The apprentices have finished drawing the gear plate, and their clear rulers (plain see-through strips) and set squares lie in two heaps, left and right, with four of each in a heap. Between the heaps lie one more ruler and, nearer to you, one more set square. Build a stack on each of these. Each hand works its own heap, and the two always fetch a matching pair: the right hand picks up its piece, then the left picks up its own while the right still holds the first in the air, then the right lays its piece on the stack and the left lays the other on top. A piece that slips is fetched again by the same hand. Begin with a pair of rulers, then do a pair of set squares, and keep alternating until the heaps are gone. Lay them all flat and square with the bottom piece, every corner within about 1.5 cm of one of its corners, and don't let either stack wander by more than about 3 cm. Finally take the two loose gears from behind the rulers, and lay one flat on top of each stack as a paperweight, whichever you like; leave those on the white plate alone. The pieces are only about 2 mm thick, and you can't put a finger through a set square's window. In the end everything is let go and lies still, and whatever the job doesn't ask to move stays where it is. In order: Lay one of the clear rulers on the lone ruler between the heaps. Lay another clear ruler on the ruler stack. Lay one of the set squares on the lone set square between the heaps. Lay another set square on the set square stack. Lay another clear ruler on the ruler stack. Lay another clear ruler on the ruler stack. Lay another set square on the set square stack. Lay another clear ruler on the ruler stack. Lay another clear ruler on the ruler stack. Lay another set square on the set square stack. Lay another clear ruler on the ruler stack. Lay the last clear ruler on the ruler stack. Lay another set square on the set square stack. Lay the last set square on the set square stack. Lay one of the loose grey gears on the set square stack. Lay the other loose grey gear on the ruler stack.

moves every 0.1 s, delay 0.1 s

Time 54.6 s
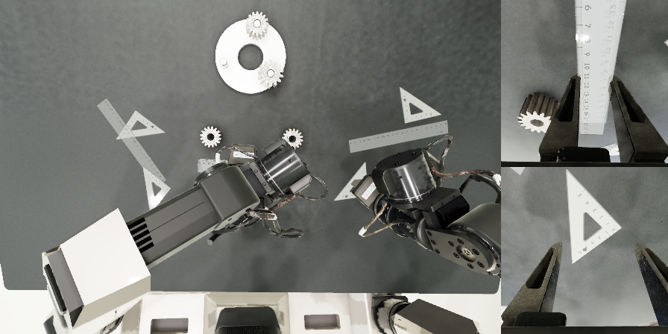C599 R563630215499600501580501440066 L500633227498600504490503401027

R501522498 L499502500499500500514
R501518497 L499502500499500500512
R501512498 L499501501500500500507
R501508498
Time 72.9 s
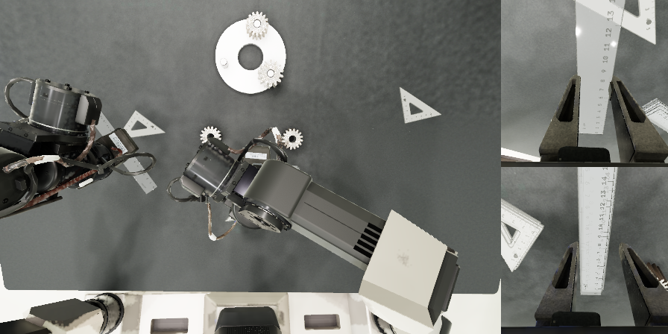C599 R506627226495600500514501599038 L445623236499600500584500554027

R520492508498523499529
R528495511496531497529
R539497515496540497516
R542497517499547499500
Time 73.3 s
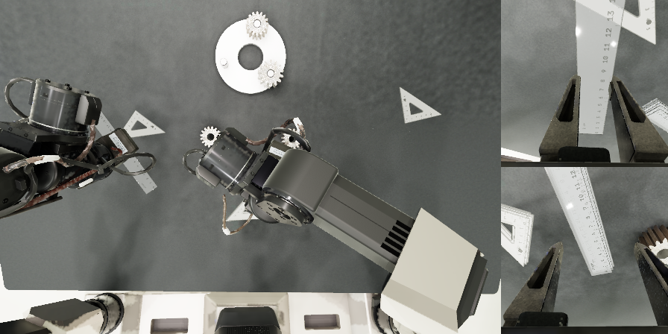C599 R515626229498600497555503584066 L445623236499600500584500554027

R549495519501553499500 L500500499499504500490
R552494520501557500500 L500500499499508500490
R553494520501558500500 L500500500500520500490
R553494520501558500500 L501501500500532500490
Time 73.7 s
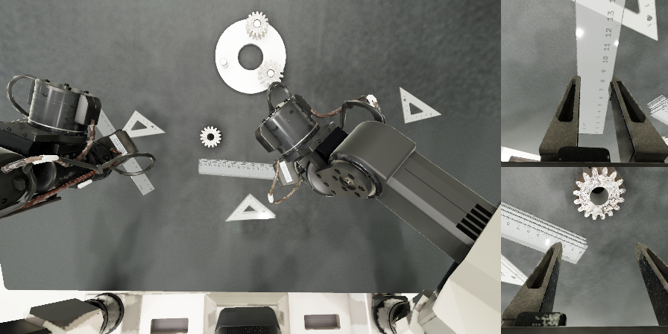C599 R534626236499600499599502517066 L444623236499600500592501540027

R552494519501557500500 L506501499500544500490
R553495519501557500500 L510501498500552501490
R553495519501558500500 L531501495500555501490
R553496519500558499500 L549501491500556501490
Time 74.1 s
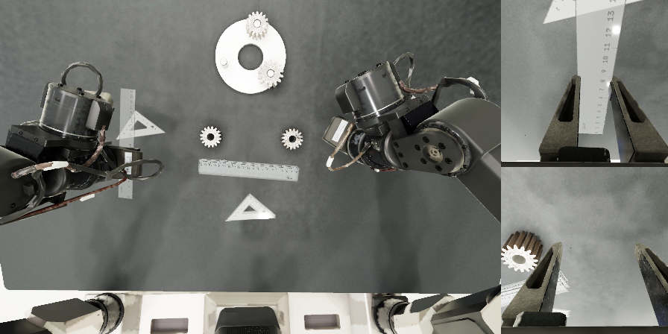C599 R554626243499600500578501437066 L449622236498600502595503470027

R552496519500558499500 L566503488499559500490
R552496518500557499500 L572504486499559500490
R549497517500554499500 L575507485500557500490
R546498517500550499500 L575509484500554501490
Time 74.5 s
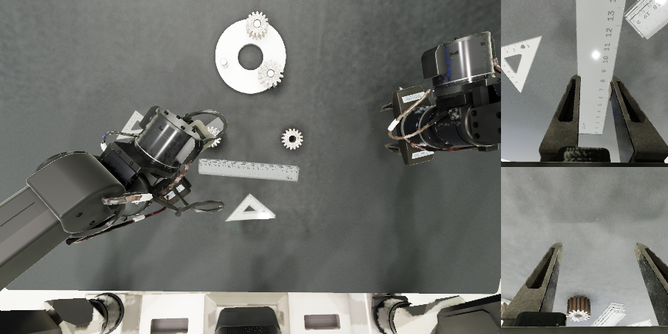C599 R571625249500600500514500401066 L471622232499600504549504413027

R538503514500542500500 L567511485499543501490
R532507512500535500500 L560513487499533500490
R522509508500524500500 L538511492500519500490
R516509506500516500500 L520509495500508501490
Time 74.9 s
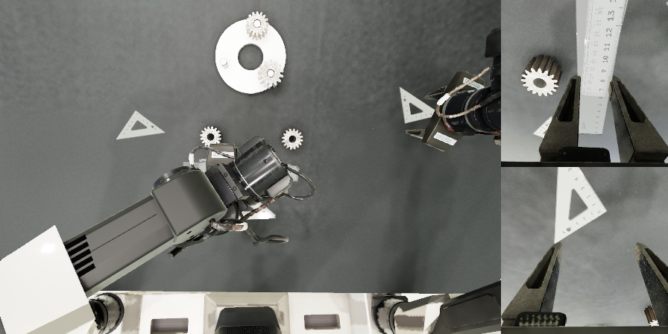C599 R585626254500600500458500409066 L495625227502600505495505400027

R508506503500509500500 L506504498499503501490
R505504501500504500500 L502502500
R502502501
hold
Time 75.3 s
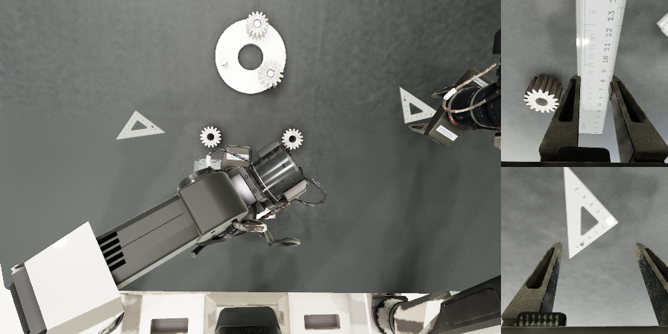C599 R588628255500600500448500415066 L498626227501600504490504401027

hold
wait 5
L500503500
R501500500 L500506499
L500510500
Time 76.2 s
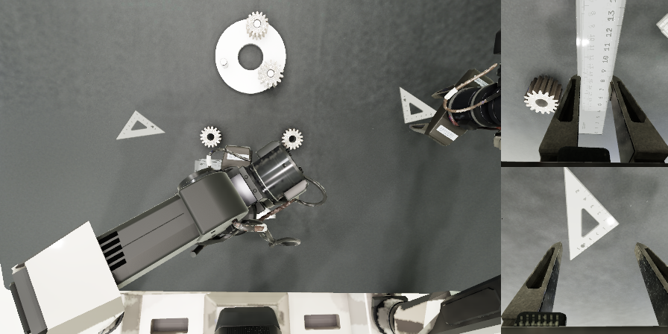C599 R589628255500600500447500415066 L499627227501600504490504401027

L499513500
R500504500 L499512500
R500509500 L498510499
R501518498 L499506500
